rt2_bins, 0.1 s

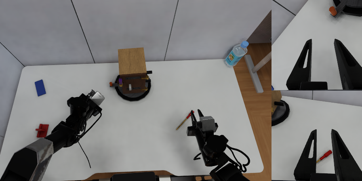R 287 -257 182, 97 5 -24, 7 -99 10, 24. L 414 162 113, 83 -24 -50, -51 -69 -52, 36. Camera 72 -12 879, 42 -1 -91, -5 -100 -1

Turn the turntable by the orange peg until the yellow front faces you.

0 128 128 128 128 128 128 191 135 123 125 114 134 134 161
